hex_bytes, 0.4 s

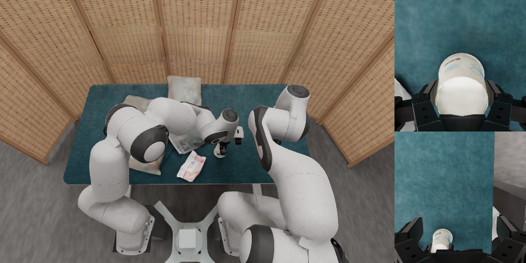R 328 844 425, 2 100 -2, -1 -2 -100, 85. L 146 1076 487, 0 100 0, 1 0 -100, 56. Camera 1141, 1 88 48, 100 -1 0

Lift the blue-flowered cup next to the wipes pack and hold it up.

7FA7FC8297FF7F58000037F97FC5C180A809802574
